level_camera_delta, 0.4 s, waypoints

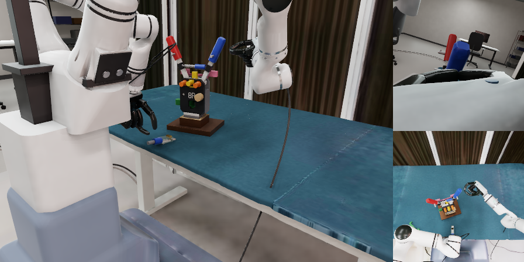R 105 92 995, -87 -14 48, 50 -27 82, 0, tips -6 103 109, -25 105 143, -24 69 86, -40 74 73, -55 78 62. L -141 324 878, 64 76 -13, -62 61 49, 35, tips -12 93 123, 3 125 151, 10 72 83, 28 75 80, 45 79 71. Camera 377, 0 35 94, 100 0 0

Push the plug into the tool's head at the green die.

R500500500500500500500t500500500 L512537498500500500493t500501499i500497499
